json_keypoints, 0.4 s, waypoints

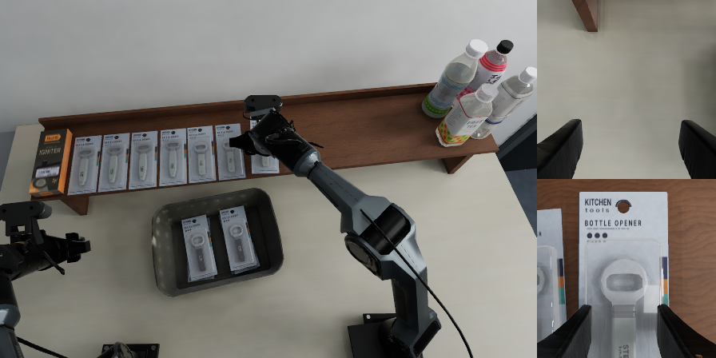R 450 -48 192, 45 -1 -89, -6 -100 -2, 46. L 241 393 203, 44 1 -90, 2 -100 0, 66. Camera -3 9 902, 45 -7 -89, -11 -99 2
{"right": {"points": [395.6, -46.8, 298.4, 452.3, -15.2, 192.3, 448.1, -80.7, 190.9]}, "left": {"points": [188.8, 392.1, 311.0, 242.2, 349.6, 203.3, 240.4, 435.9, 202.9]}}

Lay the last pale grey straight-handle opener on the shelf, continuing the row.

{"right": {"points": [404.3, -38.9, 299.6, 460.7, -6.8, 194.5, 460.5, -65.4, 192.8]}, "left": {"points": [188.8, 392.2, 311.0, 242.2, 349.4, 203.2, 240.5, 436.2, 202.9]}}
